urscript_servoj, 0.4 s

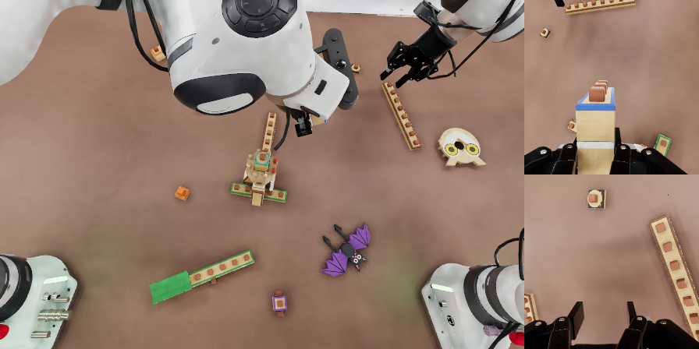R joints 11 20 -7 -115 33 127 -8, 572 -386 136, -9 39 -92, -16 -92 -37, 53. L joints -34 17 -31 -107 25 142 -1, 352 -95 275, 28 -29 -92, -95 -22 -22, 32. Camera 5 1 790, 37 -2 -93, 2 -100 3
servoj([0.1993, 0.3541, -0.1205, -2.0067, 0.5762, 2.2172, -0.1346]) # right
rq_move(107) # right
servoj([-0.5965, 0.3040, -0.5474, -1.8688, 0.4442, 2.4856, -0.0192]) # left
rq_move(165) # left

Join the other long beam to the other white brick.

servoj([0.3057, 0.5547, -0.2097, -1.8511, 0.1931, 2.3822, -0.2098]) # right
rq_move(105) # right
rq_move(254) # left
